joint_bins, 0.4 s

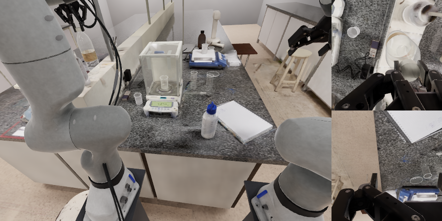R joints -5 -63 -7 -161 -2 127 -6, 353 -357 404, 49 1 -87, 3 100 3, 88. L joints 15 3 14 -85 -1 88 15, 502 566 487, -1 0 -100, -26 97 1, 30. Camera -234 18 629, 75 16 -65, 15 -99 -7

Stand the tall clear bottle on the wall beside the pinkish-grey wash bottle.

128 128 128 128 128 128 128 255 132 134 132 117 127 146 135 0
